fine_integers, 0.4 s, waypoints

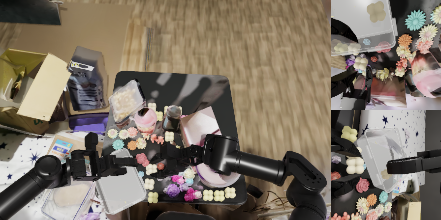R 363 102 88, -11 75 -65, 99 12 -3, 44. L 355 187 120, 21 -66 -72, 24 -69 69, 65. Camera 59 42 1137, 49 2 -87, 5 -100 1
36338,10221,8833,-15970,-17782,-7038,4403,35502,18734,11997,23550,3857,1406,6506

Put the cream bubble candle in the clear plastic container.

35690,11664,10826,-13598,-17821,-7491,2798,34619,16837,13780,21622,2929,1518,6538
